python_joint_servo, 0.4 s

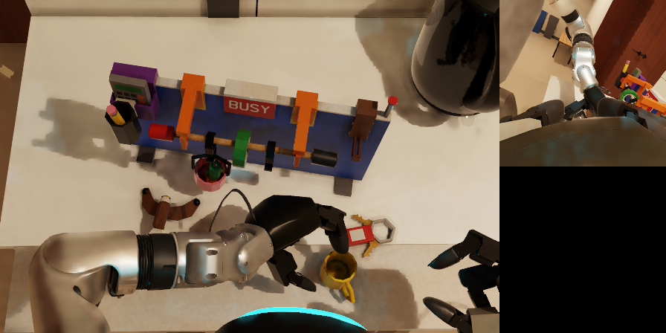R joints 13 -93 45 -10 39 -61 -28, 191 -165 212, 1 100 -6, 89 2 45, 32, tips -30 63 127, -28 102 123, -56 44 54. L joints -56 32 -84 -6 -34 27 25, 235 -67 75, -39 -60 -70, 84 -54 -1, 53, tips 9 54 133, 6 115 136, 43 41 59. Camera 16 30 871, 40 2 -92, 10 -100 2
right.servo_j([0.223, -1.623, 0.791, -0.167, 0.676, -1.065, -0.494])
right.gripper.move(0.032)
right.move_thumb(-0.030, 0.063, 0.127)
right.move_index(-0.028, 0.102, 0.123)
right.move_middle(-0.056, 0.044, 0.054)
left.servo_j([-0.973, 0.562, -1.474, -0.097, -0.590, 0.471, 0.431])
left.gripper.move(0.053)
left.move_thumb(0.009, 0.054, 0.133)
left.move_index(0.006, 0.115, 0.136)
left.move_middle(0.043, 0.041, 0.059)

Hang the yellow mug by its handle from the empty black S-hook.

right.servo_j([0.151, -1.662, 0.753, -0.120, 0.545, -0.913, -0.471])
right.gripper.move(0.030)
right.move_index(-0.027, 0.102, 0.122)
left.servo_j([-0.947, 0.424, -1.502, 0.206, -0.503, 0.306, 0.370])
left.gripper.move(0.060)
left.move_index(0.006, 0.114, 0.136)
